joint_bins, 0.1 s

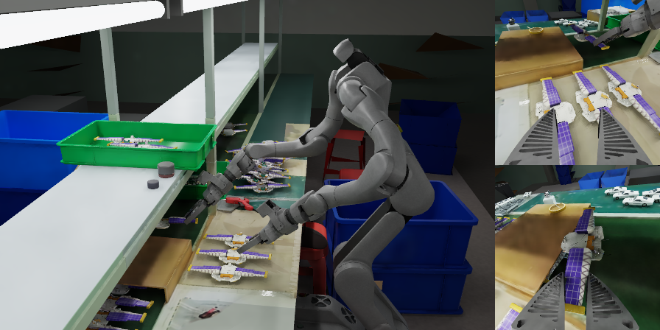R joints -40 -14 -23 -88 30 -44 -2, 628 -16 97, 64 40 -65, 36 -91 -21, 40. L joints 102 65 6 -131 -48 11 21, 344 199 117, 69 -29 -67, -37 -93 2, 78. Camera 104 1778 1013, 14 -93 -34, -99 -15 0

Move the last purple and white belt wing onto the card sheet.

128 115 124 123 127 130 144 0 123 135 127 133 129 127 113 169
